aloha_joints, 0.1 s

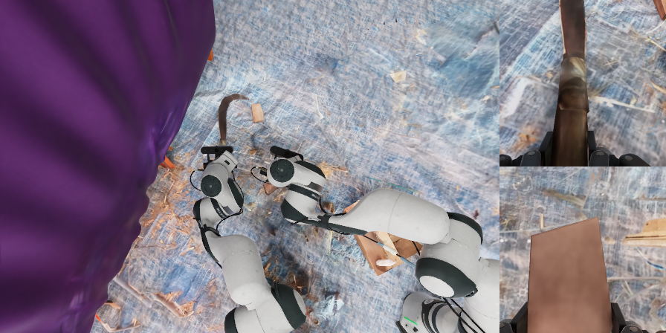R joints 6 47 24 -80 -34 123 87, 696 12 107, 13 -14 -98, -71 -71 0, 73. L joints 6 66 -16 -63 -2 155 29, 878 181 46, 45 -24 -86, -42 -91 3, 35. Camera 495 240 1258, 24 -12 -96, -43 -90 0
[0.111, 1.152, -0.274, -1.093, -0.034, 2.700, 0.502, 0.39, 0.111, 0.821, 0.422, -1.394, -0.591, 2.154, 1.511, 0.82]

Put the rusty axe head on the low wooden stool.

[0.066, 1.147, -0.239, -1.113, -0.023, 2.746, 0.457, 0.00, 0.035, 0.589, 0.451, -1.664, -0.544, 2.197, 1.553, 0.36]
